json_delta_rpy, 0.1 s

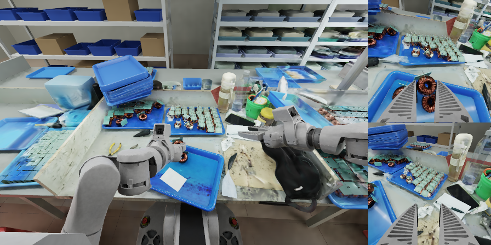R 351 -235 134, 69 42 -58, 52 -85 0, 53. L 312 58 87, 74 -23 -63, -16 -97 17, 47. Base. Camera -108 27 580, 75 1 -66, 1 -100 0

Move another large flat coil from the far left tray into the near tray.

{"right": {"grip": 0.45}, "left": {"position": {"x": -13.3, "y": -8.1, "z": -0.5}, "rotation": {"roll": -0.1, "pitch": 0.0, "yaw": -1.8}, "grip": 0.02}}
